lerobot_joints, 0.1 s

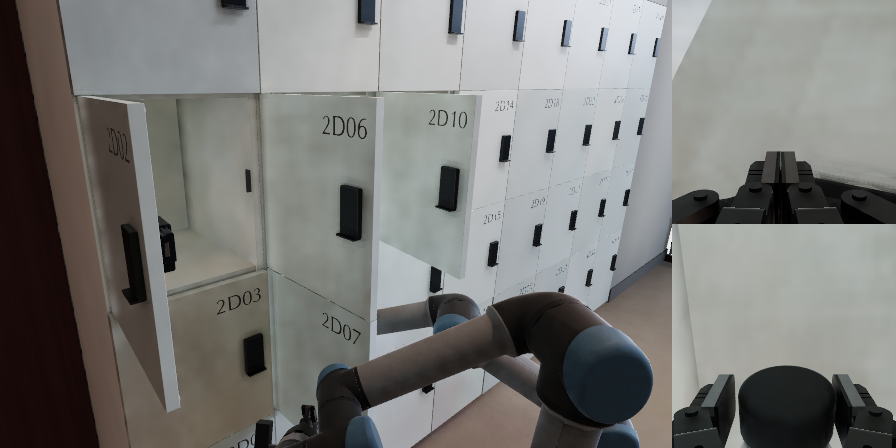R joints -148 -29 49 -186 -121 7, 818 270 196, 98 0 -21, 0 -100 1, 46. L joints -126 -95 118 -89 -152 26, 286 497 203, 60 -67 -43, 29 -32 90, 1. Camera -333 959 888, 73 -62 -30, -65 -76 0
{"right_j1.pos": -148.0, "right_j2.pos": -28.9, "right_j3.pos": 49.2, "right_j4.pos": -186.2, "right_j5.pos": -121.2, "right_j6.pos": 7.1, "right_grip.pos": 54, "left_j1.pos": -126.1, "left_j2.pos": -95.1, "left_j3.pos": 118.3, "left_j4.pos": -89.5, "left_j5.pos": -152.3, "left_j6.pos": 26.2, "left_grip.pos": 1}

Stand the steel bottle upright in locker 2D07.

{"right_j1.pos": -148.0, "right_j2.pos": -29.1, "right_j3.pos": 49.5, "right_j4.pos": -186.3, "right_j5.pos": -121.2, "right_j6.pos": 7.3, "right_grip.pos": 80, "left_j1.pos": -126.1, "left_j2.pos": -95.1, "left_j3.pos": 118.3, "left_j4.pos": -89.5, "left_j5.pos": -152.3, "left_j6.pos": 26.2, "left_grip.pos": 0}
